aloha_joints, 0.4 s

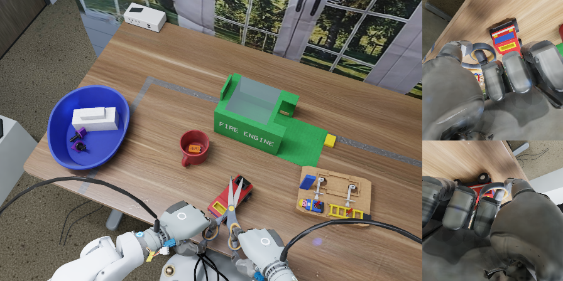R joints -72 -53 -37 -153 -53 -29 33, 289 21 112, -2 28 -96, -97 -24 -5, 5, tips -49 -155 229, -49 -167 230, -23 -142 136, -2 -144 133, 17 -151 126. L joints 107 50 -3 -150 48 9 -21, 289 90 110, 3 -23 -97, 100 -5 4, 4, tips -72 156 214, -73 170 216, -45 148 126, -24 150 123, -4 157 116. Camera 111 14 1034, 43 16 -89, 35 -94 0
[1.867, 0.876, -0.045, -2.624, 0.844, 0.152, -0.375, 0.05, -0.072, 0.156, 0.214, -0.073, 0.170, 0.216, -0.045, 0.148, 0.126, -0.024, 0.150, 0.123, -0.004, 0.157, 0.116, -1.264, -0.930, -0.638, -2.676, -0.928, -0.508, 0.576, 0.05, -0.049, -0.155, 0.229, -0.049, -0.167, 0.230, -0.023, -0.142, 0.136, -0.002, -0.144, 0.133, 0.017, -0.151, 0.126]

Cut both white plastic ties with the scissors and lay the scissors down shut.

[2.005, 0.847, -0.210, -2.603, 0.800, 0.105, -0.315, 0.00, -0.072, 0.156, 0.214, -0.073, 0.170, 0.216, -0.045, 0.148, 0.126, -0.024, 0.150, 0.123, -0.004, 0.157, 0.116, -1.132, -0.785, -0.799, -2.602, -1.052, -0.505, 0.676, 0.00, -0.049, -0.154, 0.229, -0.049, -0.166, 0.230, -0.023, -0.142, 0.136, -0.002, -0.144, 0.133, 0.017, -0.151, 0.126]
